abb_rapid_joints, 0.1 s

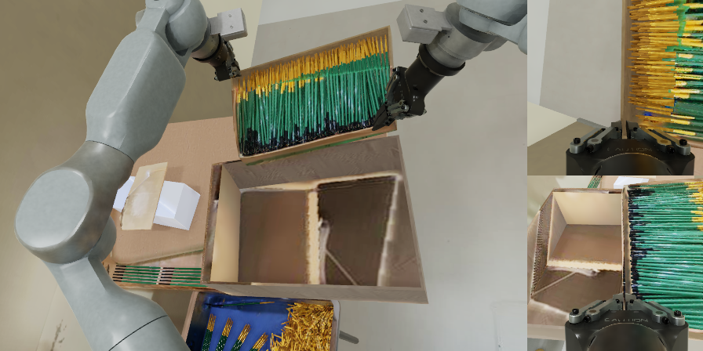R joints -133 -76 98 60 67 -16 -66, 545 125 215, -15 61 -78, 97 22 -2, 3. L joints 125 48 -89 -54 -20 21 65, 703 441 219, 36 15 -92, -90 -19 -39, 8. Camera 153 3 858, 38 42 -83, 18 -91 -38
T_ROB_R: MoveAbsJ [-132.7,-75.7,98.0,60.2,67.5,-16.2,-66.2], vmax, fine, tool0;
T_ROB_R: g_MoveTo 3.4;
T_ROB_L: MoveAbsJ [124.7,48.4,-88.7,-53.7,-19.9,21.0,65.3], vmax, fine, tool0;
T_ROB_L: g_MoveTo 8.1;

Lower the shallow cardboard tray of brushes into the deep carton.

T_ROB_R: MoveAbsJ [-129.8,-71.6,99.2,74.3,66.7,-23.9,-59.4], vmax, fine, tool0;
T_ROB_R: g_MoveTo 0.0;
T_ROB_L: MoveAbsJ [120.4,41.4,-87.3,-66.6,-18.2,25.2,65.4], vmax, fine, tool0;
T_ROB_L: g_MoveTo 0.0;
